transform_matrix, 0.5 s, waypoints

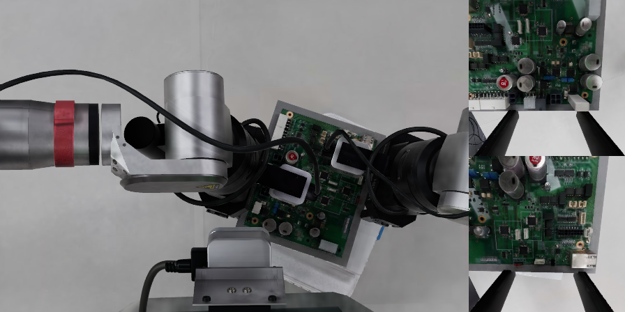R 231 -206 176, 7 25 -97, 93 -36 -2, 86. L 244 -15 184, -9 -23 -97, -93 36 0, 87. Camera 124 2 1175, 15 -1 -99, -4 -100 0
right matrix: 0.351 0.934 0.071 0.231 0.901 -0.357 0.245 -0.206 0.254 -0.022 -0.967 0.176; gripper: 0.086
left matrix: -0.345 -0.935 -0.088 0.244 -0.906 0.356 -0.227 -0.015 0.244 0.001 -0.970 0.184; gripper: 0.087

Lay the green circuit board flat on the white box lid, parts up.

right matrix: 0.385 0.916 0.109 0.215 0.873 -0.400 0.281 -0.236 0.301 -0.013 -0.954 0.183; gripper: 0.087
left matrix: -0.403 -0.907 -0.124 0.219 -0.867 0.421 -0.267 -0.077 0.295 -0.001 -0.956 0.186
